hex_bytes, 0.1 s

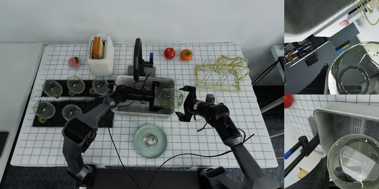R 156 701 292, -35 77 53, -15 51 -85, 99. L 103 735 328, 96 27 1, 14 -52 84, 88. Camera 937, -2 91 42, 100 2 0

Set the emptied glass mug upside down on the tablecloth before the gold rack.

80380181A80080080000080080080080080080087A
